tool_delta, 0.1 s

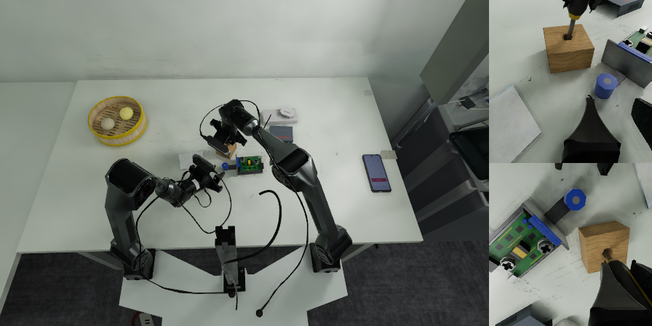R -53 877 596, -11 98 18, -84 -19 51, 23. L -89 941 499, 54 52 67, 78 0 -63, 41. Camera 972, 1 87 50, 100 -1 0

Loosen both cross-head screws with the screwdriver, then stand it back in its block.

R500499509502500501526 L500500500500500500502
